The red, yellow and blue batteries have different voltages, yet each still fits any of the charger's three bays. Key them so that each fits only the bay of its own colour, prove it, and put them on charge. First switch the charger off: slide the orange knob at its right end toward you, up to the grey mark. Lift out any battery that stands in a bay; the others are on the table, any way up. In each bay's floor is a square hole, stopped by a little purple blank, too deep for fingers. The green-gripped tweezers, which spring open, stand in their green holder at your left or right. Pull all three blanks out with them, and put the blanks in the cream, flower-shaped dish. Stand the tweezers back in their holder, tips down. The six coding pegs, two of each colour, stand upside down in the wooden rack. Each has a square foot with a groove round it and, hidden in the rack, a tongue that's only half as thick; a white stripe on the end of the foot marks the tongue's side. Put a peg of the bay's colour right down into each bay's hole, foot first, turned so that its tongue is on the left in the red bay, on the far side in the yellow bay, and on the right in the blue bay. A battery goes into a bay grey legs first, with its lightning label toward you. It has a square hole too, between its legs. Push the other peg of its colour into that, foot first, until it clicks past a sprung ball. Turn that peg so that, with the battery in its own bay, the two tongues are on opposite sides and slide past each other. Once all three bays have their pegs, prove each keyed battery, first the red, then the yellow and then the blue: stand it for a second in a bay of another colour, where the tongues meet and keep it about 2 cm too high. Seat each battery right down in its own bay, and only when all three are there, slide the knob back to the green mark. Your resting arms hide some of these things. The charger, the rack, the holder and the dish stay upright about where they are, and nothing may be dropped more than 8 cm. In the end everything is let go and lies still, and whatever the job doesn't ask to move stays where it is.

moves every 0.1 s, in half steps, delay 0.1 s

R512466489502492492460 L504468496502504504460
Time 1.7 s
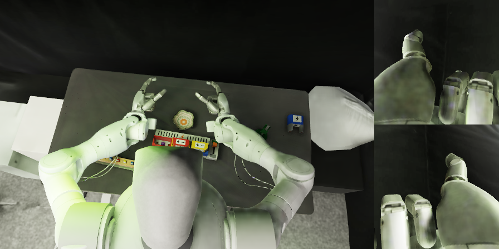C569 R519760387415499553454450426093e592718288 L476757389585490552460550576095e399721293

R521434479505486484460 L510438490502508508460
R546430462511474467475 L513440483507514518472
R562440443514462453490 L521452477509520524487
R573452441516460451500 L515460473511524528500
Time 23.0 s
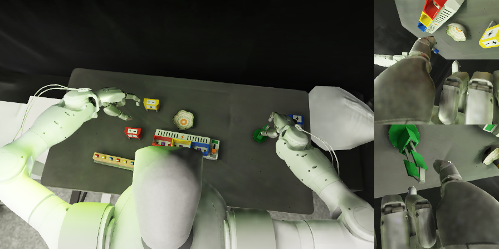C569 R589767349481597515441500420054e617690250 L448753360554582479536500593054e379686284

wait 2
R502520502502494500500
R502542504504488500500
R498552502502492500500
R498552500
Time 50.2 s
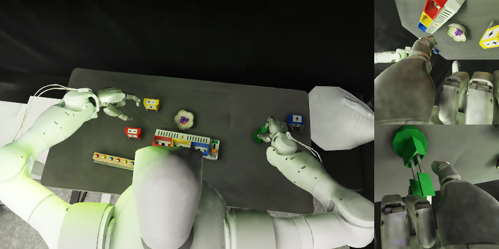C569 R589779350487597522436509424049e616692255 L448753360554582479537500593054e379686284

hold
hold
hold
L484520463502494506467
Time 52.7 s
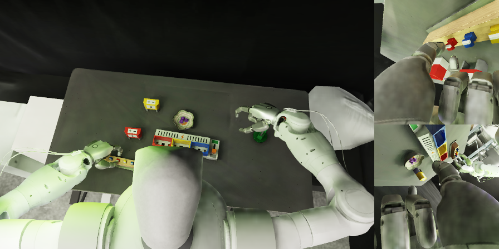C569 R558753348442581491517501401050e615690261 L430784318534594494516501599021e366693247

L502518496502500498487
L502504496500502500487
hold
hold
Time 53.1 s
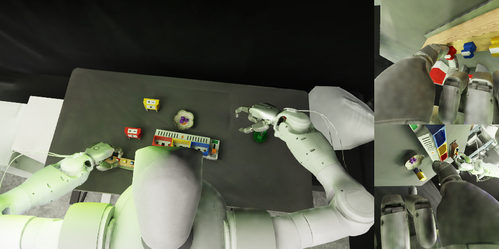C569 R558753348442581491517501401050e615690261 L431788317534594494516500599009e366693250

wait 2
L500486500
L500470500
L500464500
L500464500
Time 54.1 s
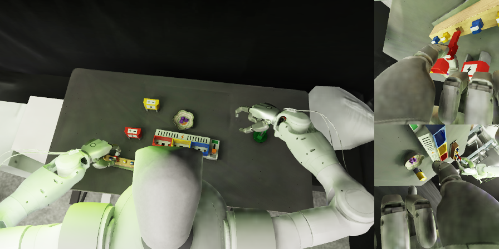C569 R558753348442581491517501401050e615690261 L431777317534594494517500599009e366693240

hold
hold
R453492484522488505475 L514484505485492489492
R404484468544474508475 L526466509469486479492
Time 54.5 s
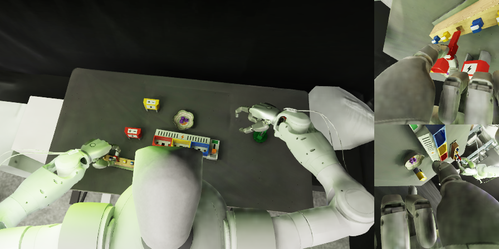C569 R556753348442581493519505402043e615691261 L431776317536593492515502599009e366693241

R392482463548470510493 L535470514457482474494
R394480465548470510500 L541480516449478470494
R392480465548470510500 L543482516447478470494
R392482465546470510500 L543484516449480470494
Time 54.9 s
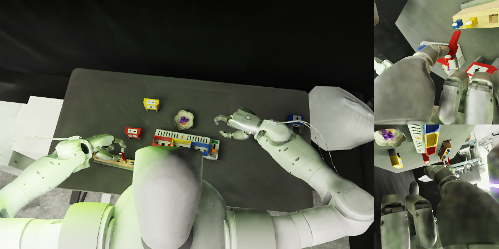C569 R536749341437577507536537414026e615692262 L438770320554579472505530595008e366692249

R392482463546470510500 L545484516449480468494
R392482463548472510500 L545484516447478468494
R392482465548472510500 L543486516447478470494
R390482465546470510500 L543486514447478470494
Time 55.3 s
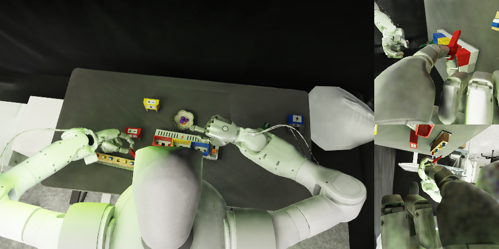C569 R509745333428566521549571449026e610695272 L449766324579543456503569572008e370690265

R401500478532478509500 L545484514449478468494
R414518492520488505500 L545484514449478468494
R452512496510494504500 L543486512447480468494
R488502499 L543486512447480468494
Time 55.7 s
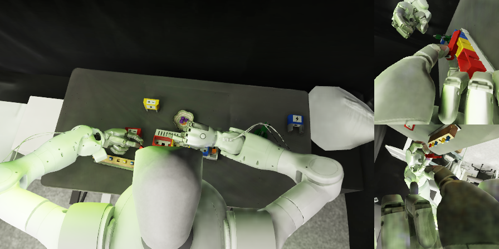C569 R491745329422557524551582473026e603700284 L457762327592508461511589545008e373691274

Re502514492 L545486514447478470494
Re504516490 L545486514447478470494
L543486512447480468494
L543486512447480468494
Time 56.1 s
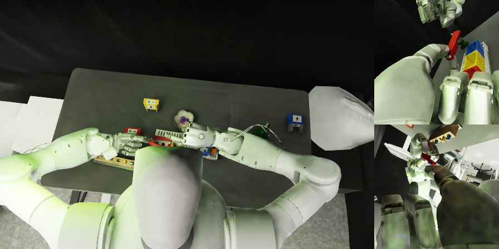C569 R490746329421556524551582474026e602703284 L468758331594469485532595505008e378695282

L545486514447478468494
L545486512447478468494
L524494505471488483494
L506500500
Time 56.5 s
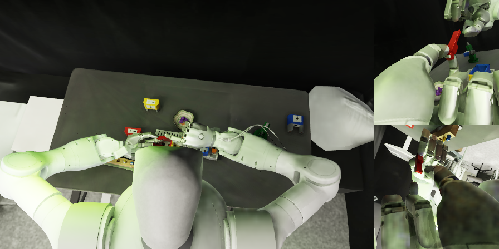C569 R489745329421556524550582474026e602703284 L476755334584448514554582479008e381699286

hold
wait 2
R488506501500496496500
R476510503502494494500
R472510503504494494500
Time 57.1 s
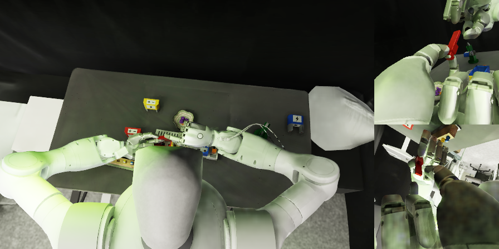C569 R488746329422558523553581475026e601703285 L477755334584448516555581477008e382699286

R472512503504494492500
R484506501502496496474
R496500498500498500474
hold
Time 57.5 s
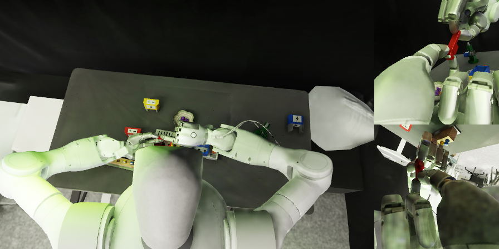C569 R484748330423560521557580479003e598704289 L477755334584448516555581477008e382699286

hold
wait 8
L500500500500500500523
L500500500500500500523
L500500500500500500515
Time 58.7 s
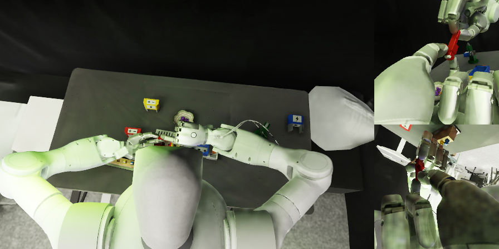C569 R484748330423560521556580479002e598704289 L477755334584448516555581477012e382699286

hold
hold
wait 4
R508494502 L472516495
R516490503 L446534490
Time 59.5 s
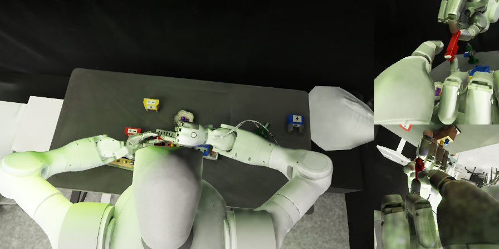C569 R484748330423560521556580479002e598704289 L477755334584448516555581477027e382699286

R502514510497500476500 L445530486521514517494
R485540515492498452500 L449518486543528532494
R479544513492496446500 L450512492550530534500
R481544513492496446500 L450514492548530536500
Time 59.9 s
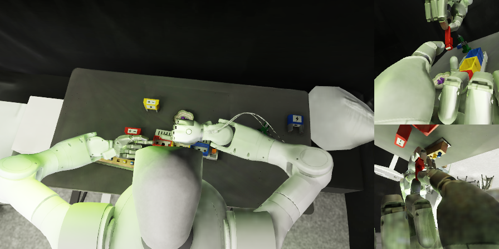C569 R483753332439578518574563476002e595699293 L464761331592461493539592490023e379697282

R481544515490498446500 L450514492548530536500
R479544515492498446500 L452512492548530536500
R479544513492496446500 L452512492548530536500
R478546511490496446500 L450512494550530534500
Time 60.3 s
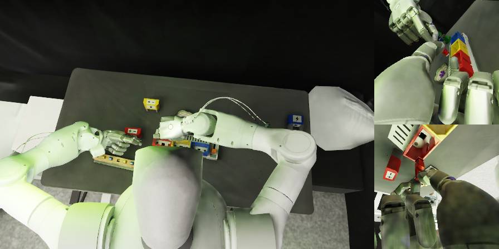C569 R480762335472595512592531474002e584694303 L454764329593491465515598515023e376693279

R484546505495498470500 L450512492550530534500
R494546500 L452512492550530536500
R500548500 L452512492548528534500
R498546500e482510505 L452514492548528534500
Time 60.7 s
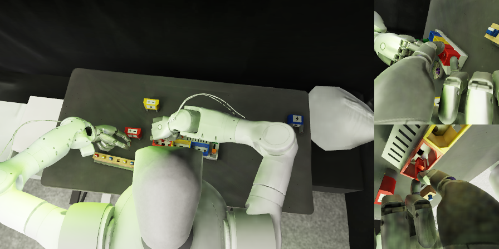C569 R477773337495600507597507475002e570694309 L442768327577538448496584554023e372689271

R500526500e486498505 L452514492548530536500
R500504500 L452512490548530536500
L450512490550530534500
L450512490550530534500
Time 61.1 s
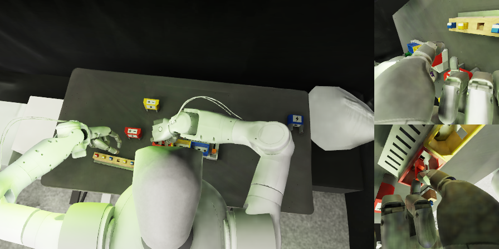C569 R478778337495600507597507475002e568694310 L431771325549575454493556583023e368689260

L452514490548530534500
L454514490548528534500
L454516490548528534500
L453518488543528532500
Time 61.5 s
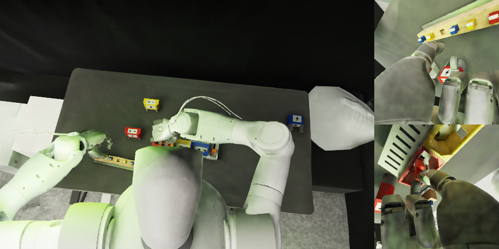C569 R477778337495600507597507475002e568694310 L420775323516597480504519598023e366693246

Re494488502 L468530491529518523500
Re494488502 L482542495517510513500
L492526496508506506500
L500506498
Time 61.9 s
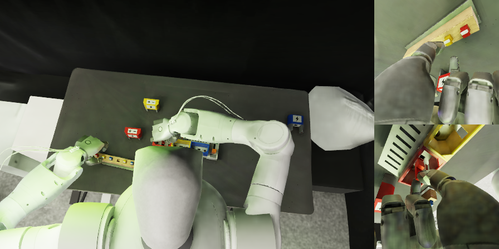C569 R477777337494600507596507475002e568693310 L414781322500600499515501599023e366694239

hold
hold
hold
hold
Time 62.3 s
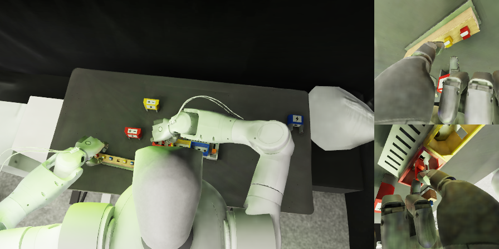C569 R478778337495600507597507475002e568693310 L414781321500600499515501599023e366694239

hold
R498506496500494504500
R498514492502488506500
R500514494500494502500
R500512498
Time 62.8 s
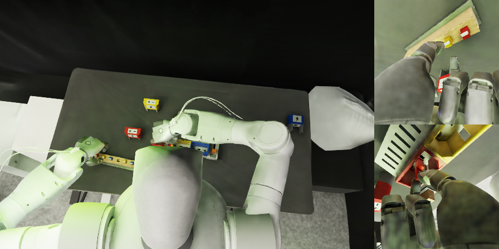C569 R477779336492599507597510479002e568694310 L414781321500600499515501599023e366694239

R500512500
R500510500
R500506500
Re494492502
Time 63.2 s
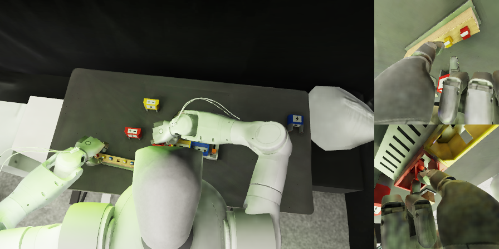C569 R477781336492599507597509479002e567695310 L414781321500600499515501599023e366694239

Re496490502
hold
hold
hold
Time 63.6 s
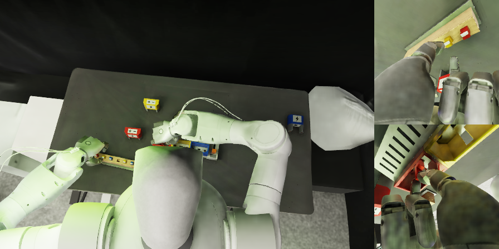C569 R477782336492599507597509479002e566694311 L414781321500600499515501599023e366694239

R500500500500500500514
R500500500500500500511
R500500500500500500505
hold
hold
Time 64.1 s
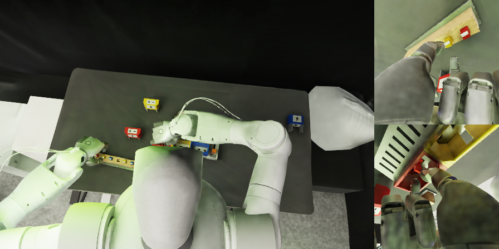C569 R477782336492599507597509479010e566694311 L414781321500600499515501599023e366694239

hold
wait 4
L500514498
L500528498504502500500
L502530498
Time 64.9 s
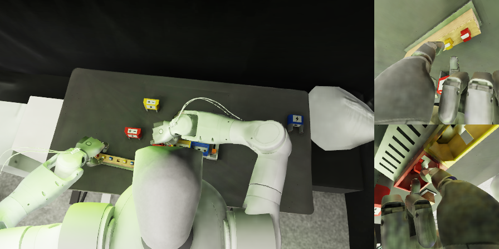C569 R477782336492599507597509479010e566694311 L414783321500600499515501599023e366694240

L502530496502502500500
L502518498502502500486
L500504500500500500486
hold
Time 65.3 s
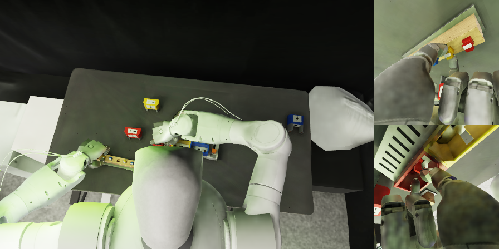C569 R477782336492599507597509479010e566694311 L415788321500600502517498599012e366693244

hold
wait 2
L500484500
L500470500
L500464500
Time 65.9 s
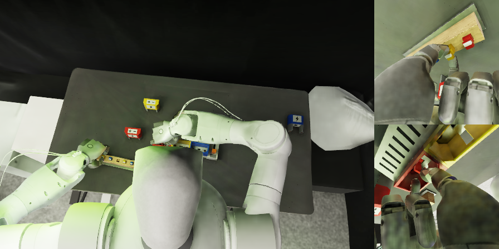C569 R477782336492599507597509479010e566694311 L414787320500600501516499599008e366693242

L500464500
L500466500
L500466502
L500480502
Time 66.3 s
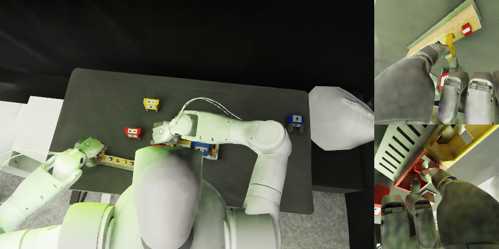C569 R477782336492599507597509479010e566694311 L414778320500600501516499599008e366695235

L500494500
hold
hold
hold
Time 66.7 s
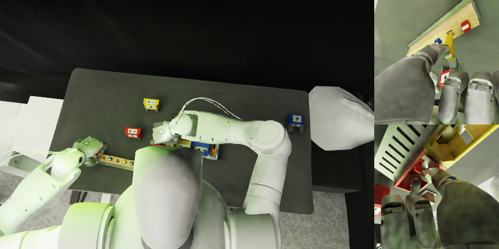C569 R477782336492599507597509479010e566694311 L414777321500600501516499599008e367695234

R500470500 L490454502502500496493
R500440500 L476410505504500494493
R510444494474514505516 L495414514505500484494
R517460481446528508516 L521430523507500472494
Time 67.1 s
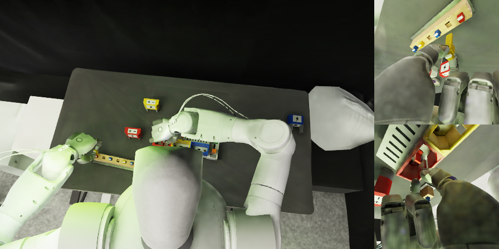C569 R477775336492599507597510479010e568691310 L412767321503600503517497599008e368696227

R520470489438532509507 L562452533508500462494
R518474499438532509500e512516495 L596472540510502456494
R516482509438532509500e504520498 L604478543512502453494e487478571
R517486517438532509500 L606476543512502453494e490472583
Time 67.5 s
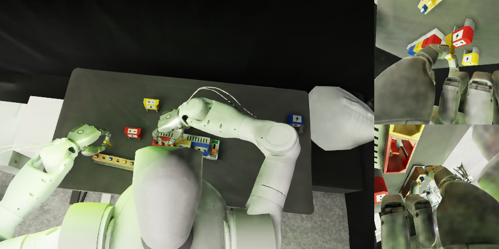C569 R480767333481592466589501454024e572693308 L425756328531595508515486598008e367697231

R517486519438532509500 L606480539510502454494
R517488521438532509500 L606480541510502454494
R517490521438532509500 L606480541510504454494
R517490519436532509500 L608480539512504453494
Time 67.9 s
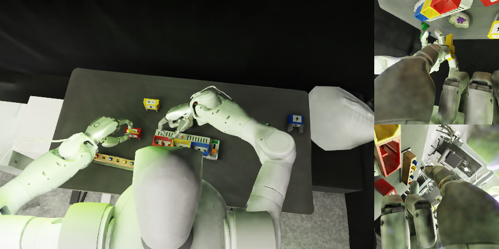C569 R484763338460561432574477437024e573706306 L451749339567573517507472596008e368692255

R515488521438532509500 L610480539512502453494
R515488521438532509500 L610480539510504452494
R517488521438532509500e511544477 L563492519505504474494
R519490521438532509500e517540473 L516502499
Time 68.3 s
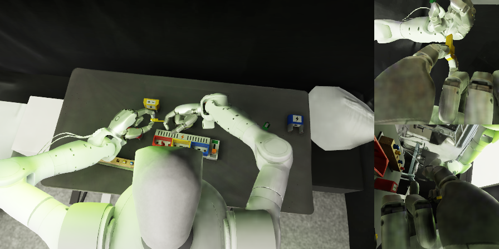C569 R487760343438521424560451437024e574714303 L472745347587545520497464593008e376693279

R519492521438532509500
R517490521438532509500 Le496514490
R517488519438530509500 Le496516490
R517488519440530509500
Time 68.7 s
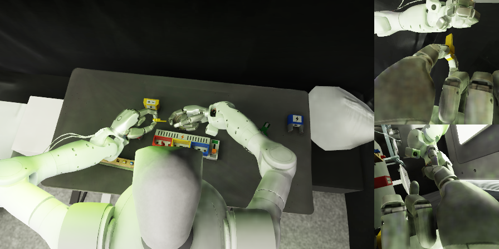C569 R491757348421482441551427453024e579719298 L473745347588544520498463593008e377695280

R492482508456524506500
R468478499472514503500
R478484499488506503500
R496496500
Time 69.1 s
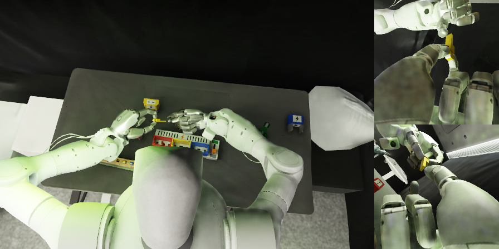C569 R488753350415465461548418469024e583719295 L473745347588544520497463593008e377695279

hold
hold
hold
R488494497502506500500
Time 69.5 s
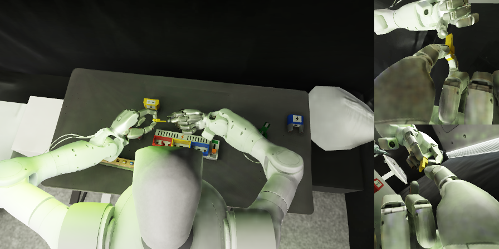C569 R488753350415464462548418469024e583719295 L473745347588544520497463593008e377695279

R476486491502510500500
R474486491502512500500
R474486491504512500500
R486492495502506500475
